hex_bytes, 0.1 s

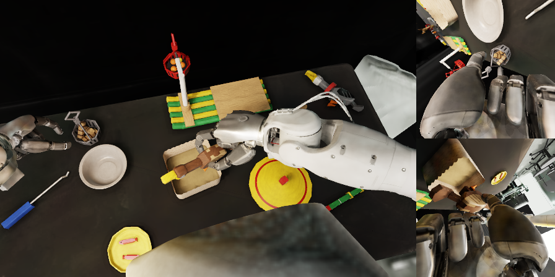R -1 645 245, -51 82 -26, 54 8 -84, 27, tips -54 -73 200, -51 -110 200, -28 -75 100, -8 -78 94, 10 -86 82. L -377 680 308, 49 86 13, -64 26 72, 47, tips -51 68 197, -50 125 198, -26 77 97, -6 80 93, 13 86 84. Camera 788, 0 91 42, 100 0 0

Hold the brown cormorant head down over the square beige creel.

8467987EE7AC92475DFFF80080080080080080080080080080080080080080080080080080080080080083D800800800800800800800800800800800800800800800
